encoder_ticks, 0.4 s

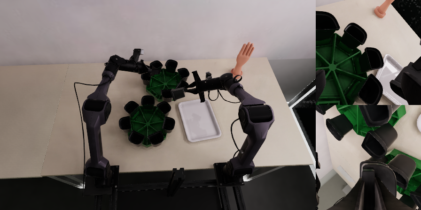R joints 5 111 -72 65 56 17, 402 -112 182, 24 77 -59, -68 -31 -67, 11. L joints -11 126 -113 -58 63 48, 504 65 220, 25 -81 -52, -68 -53 50, 98. Camera -178 41 1010, 50 0 -86, -1 -100 -1
2109,3312,1228,2782,2686,2240,11,1926,3485,767,1383,2761,2598,98

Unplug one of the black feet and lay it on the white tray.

2119,3265,1267,2629,2623,2155,0,1914,3553,682,1514,2725,2624,98
